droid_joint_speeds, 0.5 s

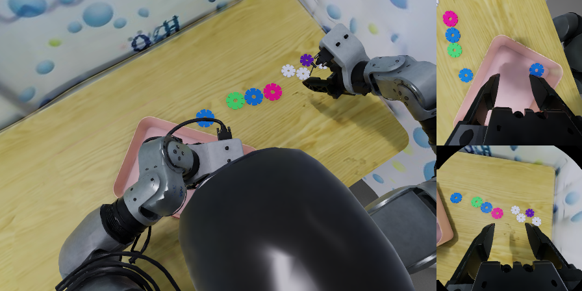R joints -7 -60 -21 -20 52 66 21, 272 -275 108, 61 19 -77, 28 -96 -1, 52. L joints -63 35 -55 -29 3 66 -74, 193 -15 82, -16 -43 -89, -94 34 1, 51. Camera 78 43 703, 25 -13 -96, -46 -89 0

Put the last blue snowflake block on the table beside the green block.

[0.00, 0.00, 0.00, 0.00, 0.00, 0.00, 0.00, 0.36, 0.24, 0.14, -0.34, 0.16, 0.10, -0.83, 0.13, 0.36]
